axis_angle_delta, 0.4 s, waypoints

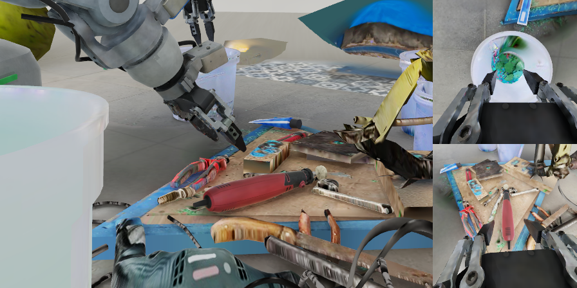R 420 -41 110, 48 46 -74, 69 -72 0, 67. L 284 641 173, 24 -11 -97, -42 -91 0, 55. Camera 513 -876 359, -13 95 -29, 99 13 0

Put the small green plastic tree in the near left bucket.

right position: 0.0 0.0 0.0; rotation: -0.65 -0.16 -0.75 0.1; gripper: 6.8
left position: -0.2 -0.3 2.8; rotation: -0.07 0.59 -0.81 0.5; gripper: 5.5
